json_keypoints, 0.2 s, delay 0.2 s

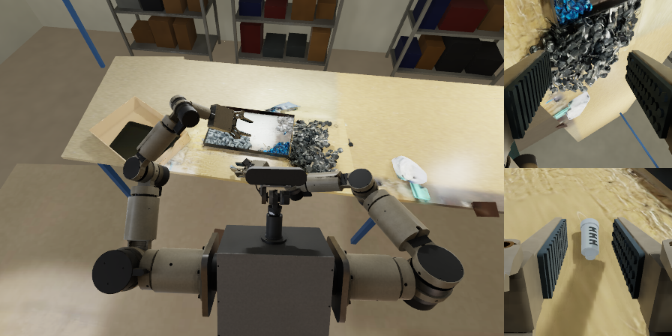R 506 157 29, 47 70 -54, 83 -56 0, 29. L 554 93 238, 28 -69 -67, 86 -13 50, 47. Camera -166 37 1035, 55 4 -83, 4 -100 -2
{"right": {"points": [449.9, 73.8, 94.2, 485.8, 171.2, 29.1, 526.6, 143.5, 28.9]}, "left": {"points": [520.1, 176.2, 317.9, 582.7, 88.7, 254.9, 525.1, 97.7, 221.2]}}

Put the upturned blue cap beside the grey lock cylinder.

{"right": {"points": [447.5, 67.5, 118.4, 464.8, 177.5, 53.0, 543.5, 124.1, 53.3]}, "left": {"points": [519.9, 176.3, 317.7, 582.8, 88.7, 255.0, 524.8, 97.7, 221.0]}}
